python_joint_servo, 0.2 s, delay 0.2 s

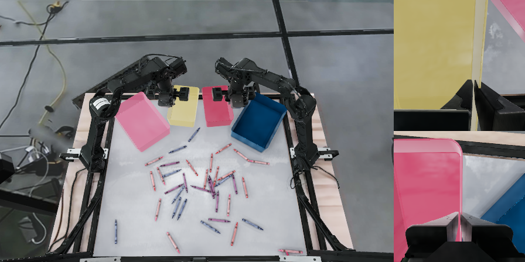R joints -43 117 100 -68 -5 -139, 279 -148 111, 0 8 -100, 9 -99 -8, 2. L joints 42 124 111 -73 4 139, 282 127 111, -1 -8 -100, 12 99 -8, 2. Camera -296 10 1036, 42 0 -91, -1 -100 0
right.servo_j([-0.754, 2.037, 1.753, -1.190, -0.086, -2.429])
right.gripper.move(0.002)
left.servo_j([0.736, 2.167, 1.930, -1.282, 0.064, 2.426])
left.gripper.move(0.002)

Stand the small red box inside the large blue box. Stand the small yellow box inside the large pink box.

right.servo_j([-0.757, 2.029, 1.877, -1.320, -0.089, -2.435])
right.gripper.move(0.000)
left.servo_j([0.736, 2.169, 2.069, -1.416, 0.064, 2.425])
left.gripper.move(0.000)
